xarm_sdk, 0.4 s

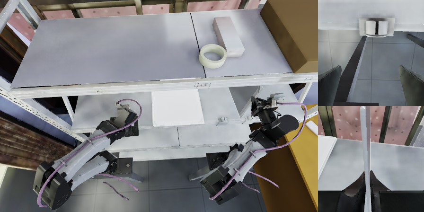R 236 -397 238, 100 6 3, 5 -99 10, 5. L 170 224 64, 49 2 -87, 2 -100 -1, 86. Camera -120 50 884, 47 -1 -88, -5 -100 -2
right.set_servo_cartesian([235.9, -397.4, 238.3, 73.7, -83.9, 109.6])
right.set_gripper_position(48)
left.set_servo_cartesian([169.6, 224.0, 64.2, -179.3, -29.1, 0.7])
left.set_gripper_position(842)

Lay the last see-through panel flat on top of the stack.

right.set_servo_cartesian([232.2, -348.8, 239.7, 81.2, -67.6, 99.7])
right.set_gripper_position(0)
left.set_servo_cartesian([156.6, 242.7, 56.2, -179.9, -28.1, -0.3])
left.set_gripper_position(850)
